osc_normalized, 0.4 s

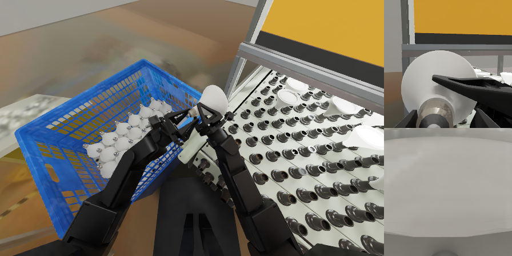R 456 1 293, 71 57 42, 31 27 -91, 52. L 425 23 294, 53 -80 29, -83 -55 0, 46. Base. Camera 217 24 587, 49 -1 -87, -2 -100 0

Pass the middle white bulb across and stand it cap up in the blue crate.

[-0.001, -0.001, 0.002, 0.000, 0.000, 0.000, 0.68, 0.016, -0.011, -0.003, -0.001, -0.001, 0.001, 0.08, 0.000, 0.000, 0.000]
